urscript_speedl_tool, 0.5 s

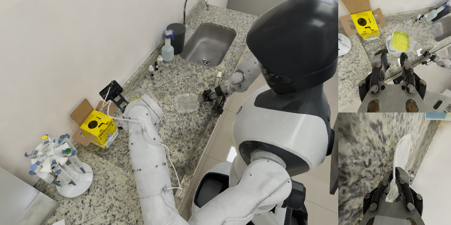R 179 965 808, -82 57 -7, -57 -82 -3, 6. L -135 630 487, -26 71 66, 72 -31 62, 31. Camera 996, 0 80 60, 100 0 0

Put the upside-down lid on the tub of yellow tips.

speedl(in_tool([0.036, 0.206, -0.054, -0.34, 0.29, -0.05]), a=5) # right
rq_move(255) # right
speedl(in_tool([0.000, 0.000, 0.000, 0.00, 0.00, 0.00]), a=5) # left
rq_move(190) # left
